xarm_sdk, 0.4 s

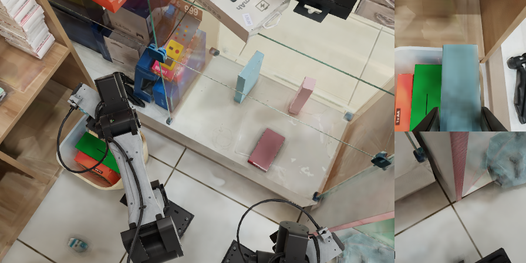R 92 -215 171, 53 -27 -81, -45 -90 1, 98. L 112 403 198, 5 65 -76, 100 2 8, 30. Camera -73 -11 1065, 30 18 -94, 51 -86 0
right.set_servo_cartesian([91.8, -214.9, 171.5, 179.4, -36.2, -26.1])
right.set_gripper_position(850)
left.set_servo_cartesian([112.3, 402.9, 198.1, 173.7, -40.4, 95.1])
left.set_gripper_position(258)

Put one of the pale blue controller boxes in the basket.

right.set_servo_cartesian([91.5, -214.9, 171.5, 179.2, -36.1, -26.0])
left.set_servo_cartesian([114.1, 409.3, 173.6, 173.5, -40.2, 95.5])
left.set_gripper_position(137)
